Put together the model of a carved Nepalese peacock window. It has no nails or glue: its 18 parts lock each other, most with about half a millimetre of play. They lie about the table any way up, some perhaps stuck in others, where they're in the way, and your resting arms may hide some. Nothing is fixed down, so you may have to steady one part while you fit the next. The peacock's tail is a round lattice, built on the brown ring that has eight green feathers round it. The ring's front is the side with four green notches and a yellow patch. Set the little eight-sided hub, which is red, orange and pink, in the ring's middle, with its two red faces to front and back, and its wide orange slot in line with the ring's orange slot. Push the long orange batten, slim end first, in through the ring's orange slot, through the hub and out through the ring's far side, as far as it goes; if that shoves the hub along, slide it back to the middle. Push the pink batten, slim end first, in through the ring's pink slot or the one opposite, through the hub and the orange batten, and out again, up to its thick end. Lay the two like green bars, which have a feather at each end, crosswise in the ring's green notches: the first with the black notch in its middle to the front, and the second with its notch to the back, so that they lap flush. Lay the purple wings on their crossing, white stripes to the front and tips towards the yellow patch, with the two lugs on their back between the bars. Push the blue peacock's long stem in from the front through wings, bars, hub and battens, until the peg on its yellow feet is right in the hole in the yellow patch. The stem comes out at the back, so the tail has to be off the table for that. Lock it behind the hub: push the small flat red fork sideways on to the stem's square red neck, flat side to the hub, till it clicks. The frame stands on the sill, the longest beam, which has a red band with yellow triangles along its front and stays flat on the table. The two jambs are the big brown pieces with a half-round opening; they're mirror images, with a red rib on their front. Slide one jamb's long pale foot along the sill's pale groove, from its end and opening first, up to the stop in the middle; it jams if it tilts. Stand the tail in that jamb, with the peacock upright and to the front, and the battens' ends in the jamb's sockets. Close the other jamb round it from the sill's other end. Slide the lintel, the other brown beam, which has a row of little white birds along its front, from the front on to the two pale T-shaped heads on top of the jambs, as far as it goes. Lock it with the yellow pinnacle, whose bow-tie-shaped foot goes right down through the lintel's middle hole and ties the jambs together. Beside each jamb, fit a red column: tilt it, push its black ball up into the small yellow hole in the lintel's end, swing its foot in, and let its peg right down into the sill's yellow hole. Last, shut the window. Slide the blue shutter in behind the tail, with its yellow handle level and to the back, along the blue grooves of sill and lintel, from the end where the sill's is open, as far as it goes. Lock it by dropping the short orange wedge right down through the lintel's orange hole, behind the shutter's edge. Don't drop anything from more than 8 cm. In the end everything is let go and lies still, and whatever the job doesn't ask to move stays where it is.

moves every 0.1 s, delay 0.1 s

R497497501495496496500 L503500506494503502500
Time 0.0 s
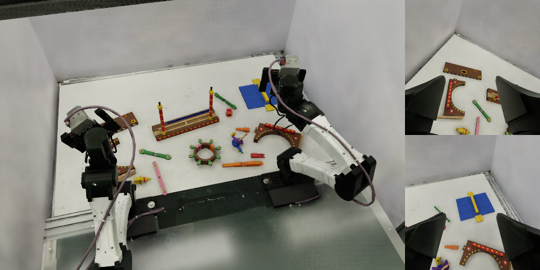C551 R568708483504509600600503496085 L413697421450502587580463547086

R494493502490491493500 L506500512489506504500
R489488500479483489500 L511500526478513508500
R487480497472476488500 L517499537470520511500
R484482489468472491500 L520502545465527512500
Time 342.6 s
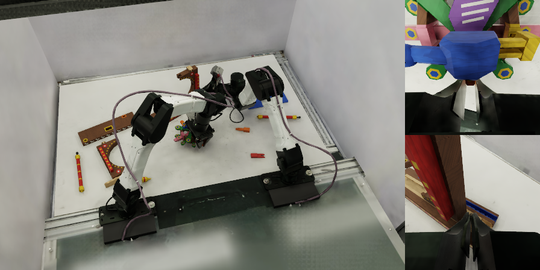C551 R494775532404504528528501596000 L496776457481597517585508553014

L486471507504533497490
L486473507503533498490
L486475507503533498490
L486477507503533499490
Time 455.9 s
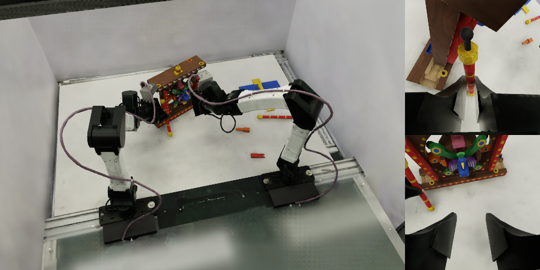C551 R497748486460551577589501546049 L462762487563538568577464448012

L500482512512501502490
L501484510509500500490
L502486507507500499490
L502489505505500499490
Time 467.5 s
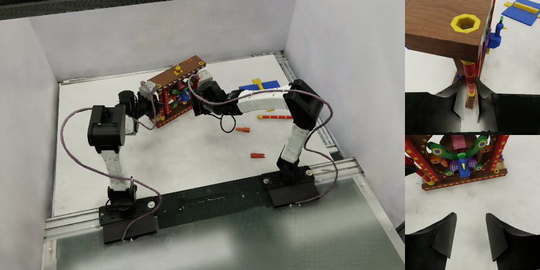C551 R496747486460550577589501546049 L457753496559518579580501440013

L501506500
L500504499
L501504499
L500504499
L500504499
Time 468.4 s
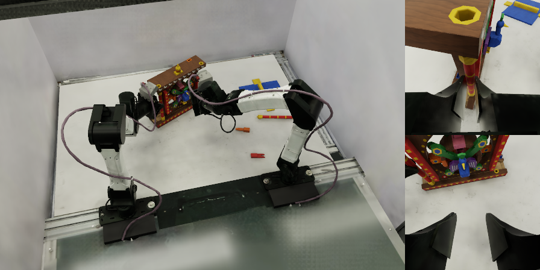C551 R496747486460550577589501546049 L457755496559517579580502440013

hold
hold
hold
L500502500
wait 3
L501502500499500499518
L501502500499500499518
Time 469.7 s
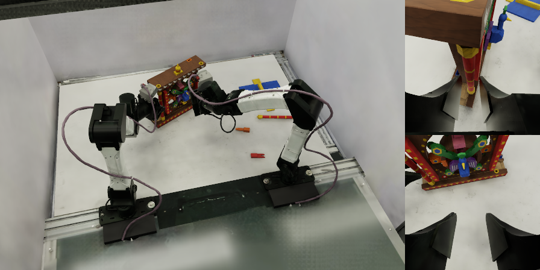C551 R496747486460550577589501546049 L456757496558519579581500441029

L501491501
L501492501
L501492501
L501492501
L501492501
L501493501
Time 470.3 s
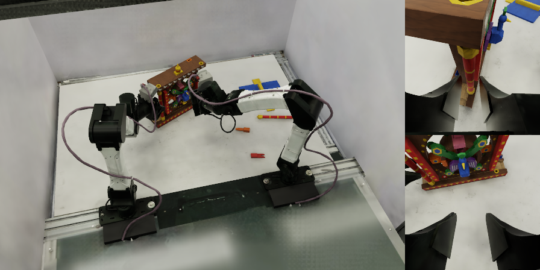C551 R496747486460550577589501546049 L456757496558519579581500441029

L501496501
L501498501
hold
hold
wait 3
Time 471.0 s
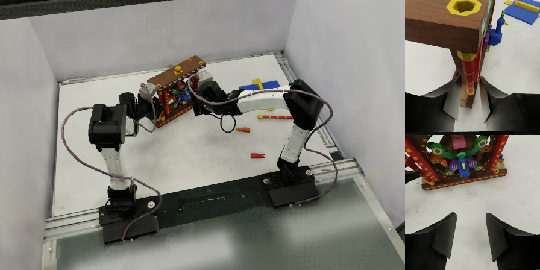C551 R496747486460550577589501546049 L457756496559518579580500440029

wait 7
R508504507497503500500 L496494494
R515508514494507501500 L491488488
R531513526487515502500 L486479478
R547517538481523503500 L480475468
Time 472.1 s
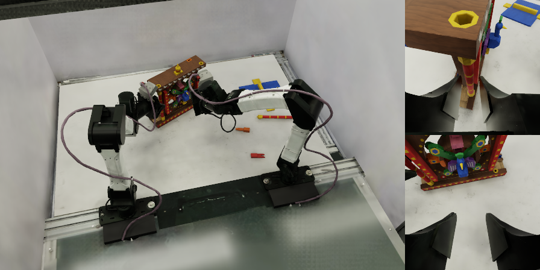C551 R498748488462552577590502544049 L456752496559515579580502440029

R561517542476531506500 L477473455498499498521
R566512539474534509500 L477475446497500497521
R570510530473537511500 L489470460499501494515
R573511522472539513500 L501464479502502491500
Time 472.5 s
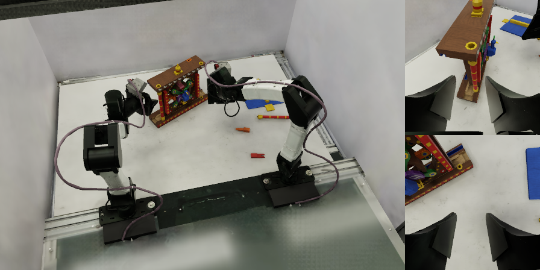C551 R517753502483565574598511513049 L449734486557506582581508442050

R575512513471542514490 L516469503502503488500
R576513505471543515490 L520470521502503487500
R573512497471545516492 L523463527506503487500
R570512492472546517500 L520461526508502487500
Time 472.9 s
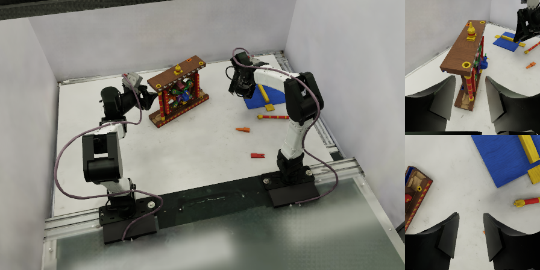C551 R542757510502581559592521468040 L453722485562496579579504439050

R566512486473546517500 L512468517507499489500
R563512482475547518500 L506474510505498491500
R558513478476548518500 L501484506503497494500
R555513476477548518500 L498493506501497496500
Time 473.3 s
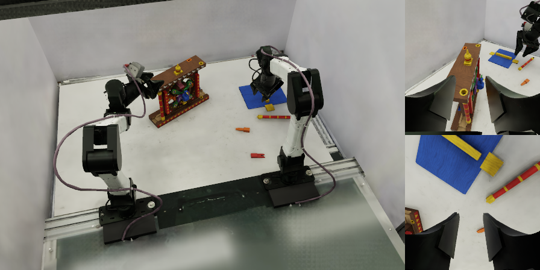C551 R564761510511593535564520426040 L458711489564484576577503436050

R550517476477548518500 L498500505499497497500
R546521475478547518500 L498503505498497498500
R534528478481540515500 L497504506498497498500
R524533481484532512500 L497504506498497498500
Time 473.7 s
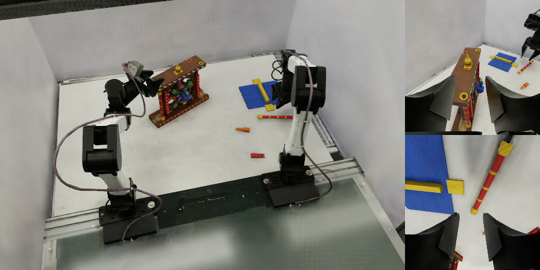C551 R584769505506599510516509402040 L458709489563482575577503436050

R509530486489520509500 L498504505498497499500
R501528487492512506500 L499504504498498499500
R498519489495507504500 L500502502
R498510492497505503500 L499502501
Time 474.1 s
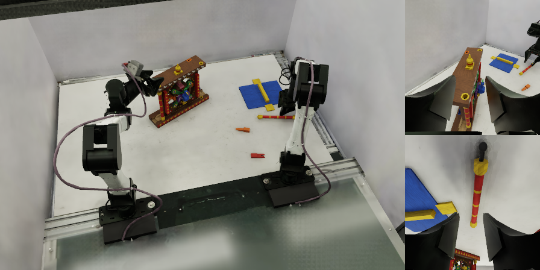C551 R587777503502600502502502400040 L457710490561482577578501438050

R499504493498504502500 L499502501
R499503492497504502500 L500502500
R499503490496504502500 L500502500
R499502490496504502500 L500503500
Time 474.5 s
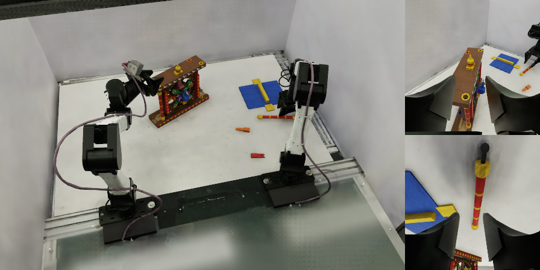C551 R587778504501600504501504400040 L457710491561481577579501438050

R499502490496503502500 L500503500
R500501491496502502500 L500502500
R500500492497501501500 L500502499
R500500494
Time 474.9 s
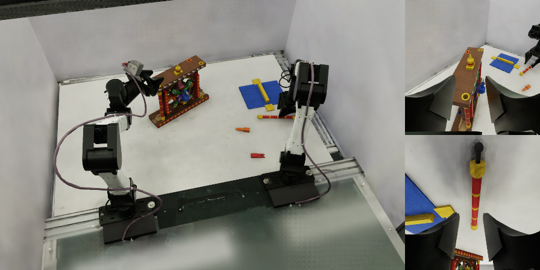C551 R587779502500600502498502400040 L457710491561482577579501438050

R499500496
R499500498
hold
hold
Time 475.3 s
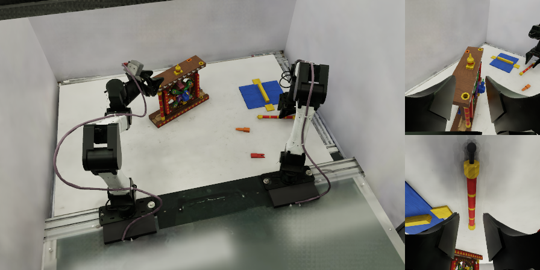C551 R587779501500600500498500400040 L457710491561482577579500438050

hold
R500504500
R501508500
R501510501500500500500
R502510504
R502511507
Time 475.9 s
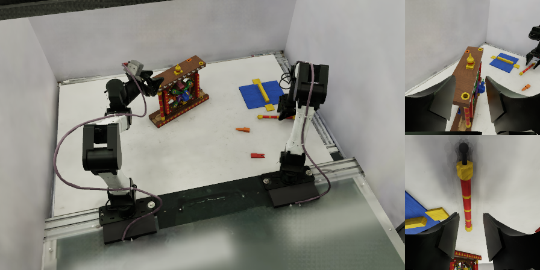C551 R586780499499600498498498400040 L457710491561482577579500438050

R502513506
R502514506
R502511507
R502508508
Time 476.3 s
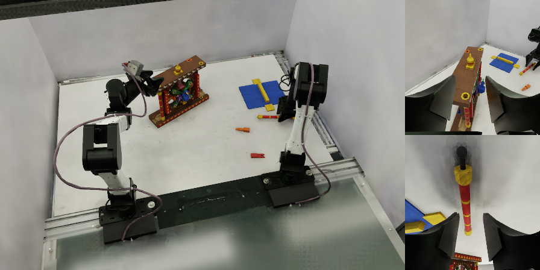C551 R586783499499600497498497400040 L457710491561482577579500438050

R503505508
R502504508
R502504507
R502504506
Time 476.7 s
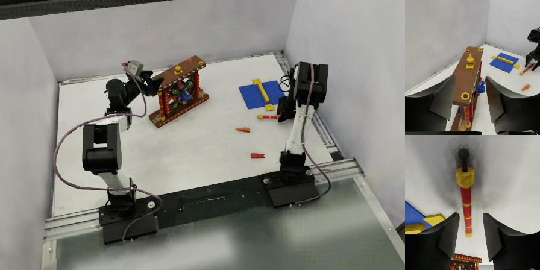C551 R586784499499600498498498400040 L457710491561482577579500438050

R502503505
R502501504
R501500502
hold
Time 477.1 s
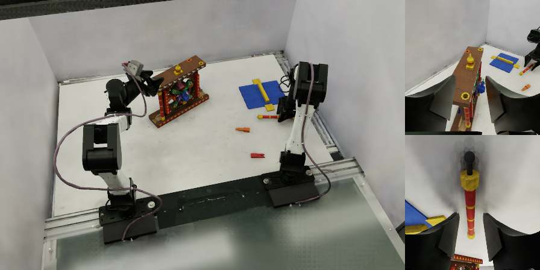C551 R587784501499600500498500400040 L457710491561482577579500438050

hold
hold
R500500499500500500460
R500500499500500500460
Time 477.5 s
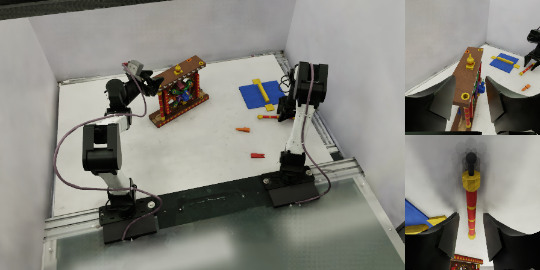C551 R587784501500600500497500400033 L457710491561482577579500438050

R500500499500500500474
R500499500500500500488
R500499500500500500488
R500499500500500500488
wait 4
R500489500 L503495506497498498500
R499478501 L507489512494496497500
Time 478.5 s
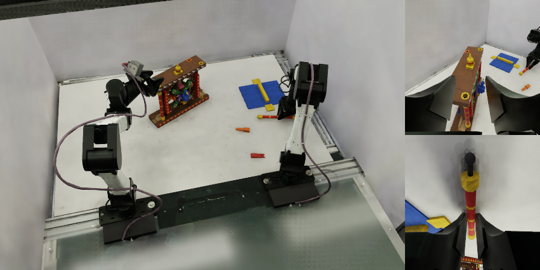C551 R587785501499600500497500400013 L457710491561482577579500438050

R487464507506490504490 L511468514490493495500
R475450515512480508490 L514443516490491494500
R459445525521467512490 L512424506489488493500
R448447529526457514490 L509420495487486494500
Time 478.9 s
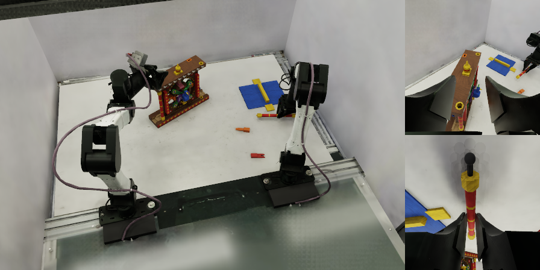C551 R584779501496600502504502400012 L462701493558486580580493440050

R439456527529451515490 L505435482481484495500
R438463527531448515490 L502450475477482496500
R440465529535448514490 L502486477470478499500
R441464529538447514490 L503516483464474503500
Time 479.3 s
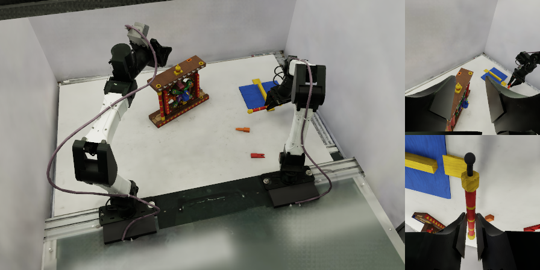C551 R569771505478596515542523412013 L467674487549489586585485450050

R441464527541447514490 L506556503463474507500
R441464525543448514490 L506582521465475511500
R442466522545449513490 L505598534471478513500
R442467519546449513490 L507597536477481513500
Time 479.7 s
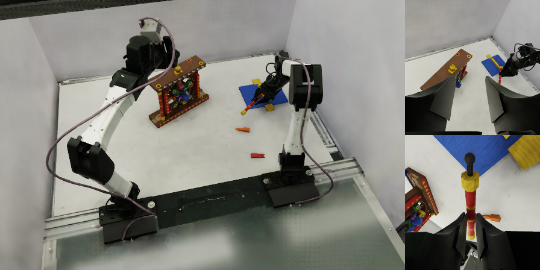C551 R555767510456586526569551449013 L473683485533517593593477471050

R442470514547450513490 L510588530484484512500
R443472511547450513490 L513579526489487511500
R443475508548451513490 L513570523493489509500
R443476506549452514490 L512563522497490507500
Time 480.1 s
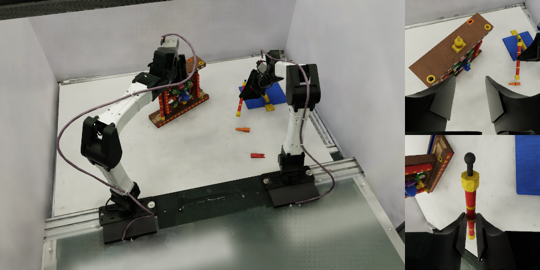C551 R540762513435570529574567503013 L477713491518542589598487486050

R443480503550453515490 L510557519499491506500
R443484501549454515490 L510553517500491506500
R443487501549456516490 L510548514501492505500
R443487501549458516490 L509545511502493504500
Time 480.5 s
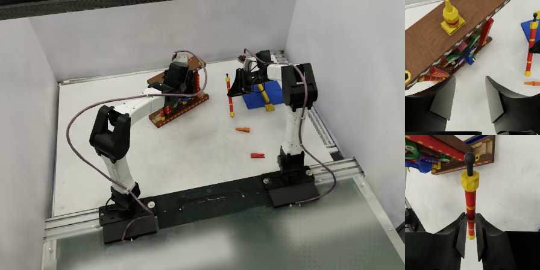C551 R526759513418552523555562556013 L480734494509551586600495493050

R445487506545464516490 L506535509502494503500
R448488510540469515490 L504525508503494502500
R457487515532478513490 L503511509504495501500
R465484521527485512490 L503503509505496500500
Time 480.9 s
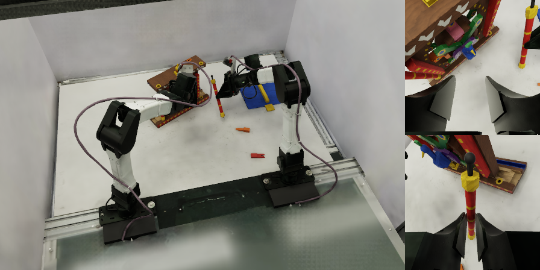C551 R512763513407537509525543587013 L482747494503553585600500496050

R470478525524490512490 L502500508504497500500
R472476526522493512490 L502501507503497500500
R473478523519494512490 L502502506502497500500
R474480520517494511490 L502503506502497500500
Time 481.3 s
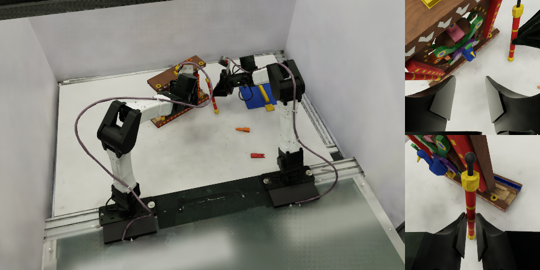C551 R508762518405530509519533592012 L482746495502552586600500497050

R479482515514495509490 L502502505
R483482512512496506490 L501499504
R486484508510497505490 L501496503
R487484506508497504490 L501496502
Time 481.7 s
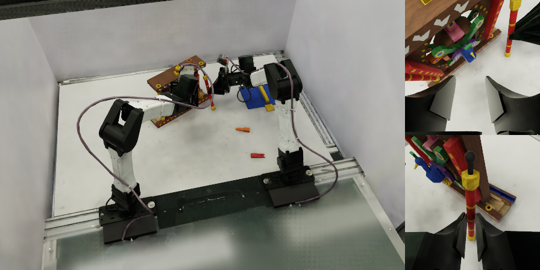C551 R505762521404525509516528595012 L482748495500551586600501499050

R487485505508497504490 L501497501
R487486504507497503490 L501498501
R488487504506497503490 L501498501
R492489503504498502490 L501498500
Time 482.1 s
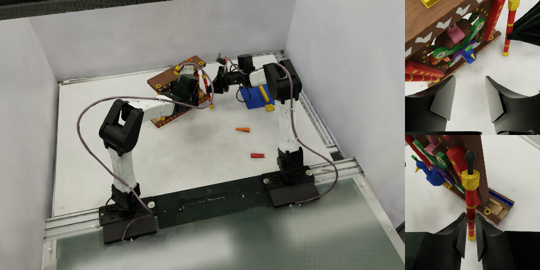C551 R503760522403523509515524596012 L482748496500550586600500500050

R497494502
hold
R501501498
R501501498
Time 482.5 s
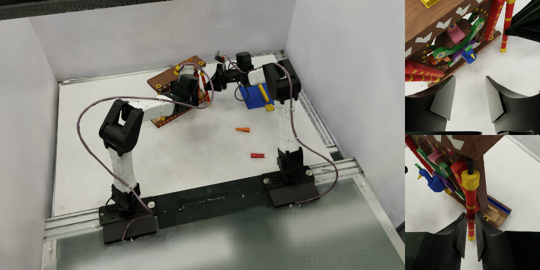C551 R502757523403521509513521597012 L482748496500550586600500500050

R502501499
R501501499
R501501499
hold
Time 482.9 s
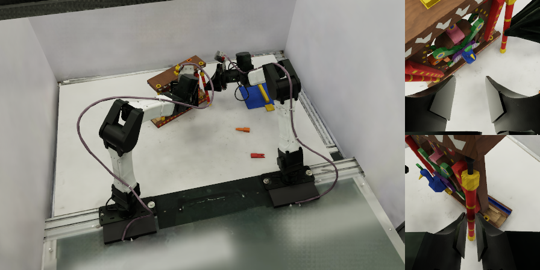C551 R502757523403521508513521597012 L482747496500550587600500500050

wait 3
R500501500500500501490
hold
R499501501501500502490
R499501502
